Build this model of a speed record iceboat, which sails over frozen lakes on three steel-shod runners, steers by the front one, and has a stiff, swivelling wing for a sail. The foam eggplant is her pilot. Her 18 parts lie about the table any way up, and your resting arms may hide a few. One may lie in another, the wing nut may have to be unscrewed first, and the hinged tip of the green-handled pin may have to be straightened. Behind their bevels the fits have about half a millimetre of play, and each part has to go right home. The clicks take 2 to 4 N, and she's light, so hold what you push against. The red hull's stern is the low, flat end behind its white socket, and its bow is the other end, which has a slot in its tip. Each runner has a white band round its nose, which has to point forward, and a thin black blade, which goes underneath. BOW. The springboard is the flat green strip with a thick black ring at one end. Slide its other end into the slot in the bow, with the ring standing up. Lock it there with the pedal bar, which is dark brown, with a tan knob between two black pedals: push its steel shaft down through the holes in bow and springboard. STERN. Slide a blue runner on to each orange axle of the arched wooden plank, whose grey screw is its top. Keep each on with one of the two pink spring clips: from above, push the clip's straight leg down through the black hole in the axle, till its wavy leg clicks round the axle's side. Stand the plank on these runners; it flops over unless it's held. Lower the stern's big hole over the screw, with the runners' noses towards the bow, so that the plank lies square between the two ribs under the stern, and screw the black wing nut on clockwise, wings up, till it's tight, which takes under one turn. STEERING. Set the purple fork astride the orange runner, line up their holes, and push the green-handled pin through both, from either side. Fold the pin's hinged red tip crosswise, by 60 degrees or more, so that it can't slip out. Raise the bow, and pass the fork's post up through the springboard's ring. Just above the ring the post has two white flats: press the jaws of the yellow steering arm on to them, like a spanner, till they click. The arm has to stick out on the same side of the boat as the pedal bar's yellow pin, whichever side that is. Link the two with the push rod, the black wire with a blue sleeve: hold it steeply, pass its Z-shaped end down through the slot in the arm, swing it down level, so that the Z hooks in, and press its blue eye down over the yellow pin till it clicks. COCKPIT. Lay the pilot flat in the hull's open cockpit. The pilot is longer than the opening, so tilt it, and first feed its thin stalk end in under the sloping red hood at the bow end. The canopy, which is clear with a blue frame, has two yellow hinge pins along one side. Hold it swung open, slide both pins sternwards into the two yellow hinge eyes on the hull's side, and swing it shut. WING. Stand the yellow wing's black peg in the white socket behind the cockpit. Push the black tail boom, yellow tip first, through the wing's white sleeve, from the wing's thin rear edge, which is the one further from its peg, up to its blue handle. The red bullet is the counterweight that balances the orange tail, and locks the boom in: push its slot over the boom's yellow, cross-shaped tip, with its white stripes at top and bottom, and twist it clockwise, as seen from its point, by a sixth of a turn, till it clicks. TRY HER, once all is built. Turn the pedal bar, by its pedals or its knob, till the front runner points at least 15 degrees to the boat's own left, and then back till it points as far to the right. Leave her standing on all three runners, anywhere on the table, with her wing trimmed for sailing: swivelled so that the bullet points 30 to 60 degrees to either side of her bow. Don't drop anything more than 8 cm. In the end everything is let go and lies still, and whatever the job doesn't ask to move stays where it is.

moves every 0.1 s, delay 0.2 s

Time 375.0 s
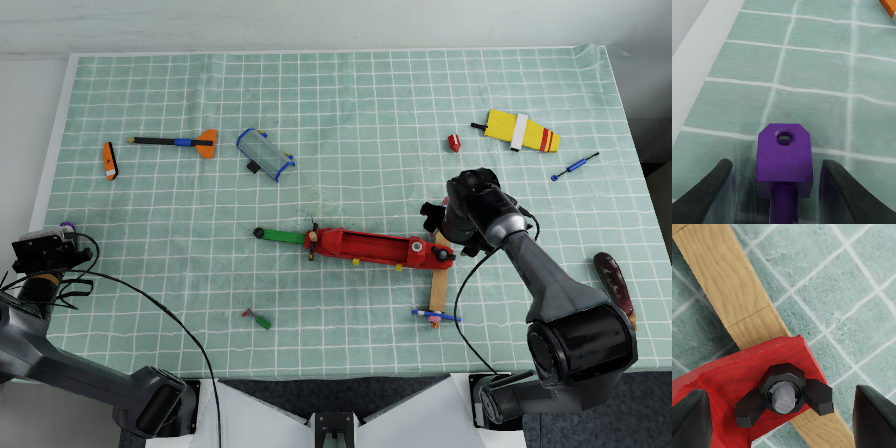C569 R555708320508600499580492441059 L354727331484552584598500519034

L499503505
L498503505
L498502504
L499502502
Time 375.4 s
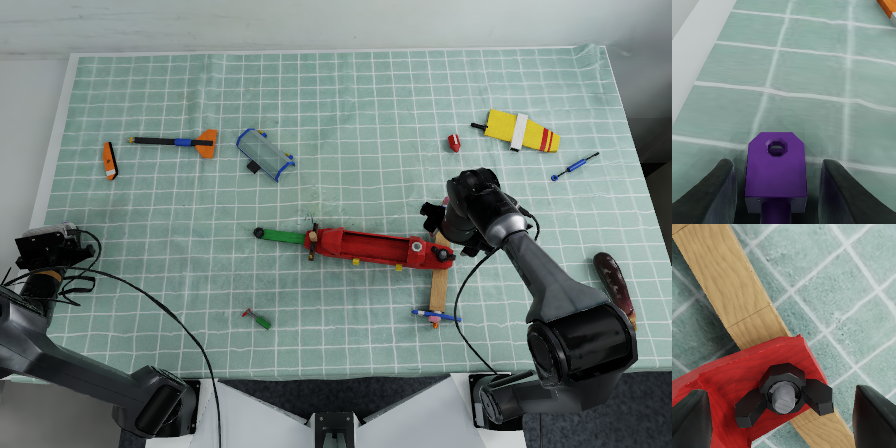C569 R555708320508600499580492441059 L355728333485551584598499518034

hold
L499501499
L499501499
L499501499
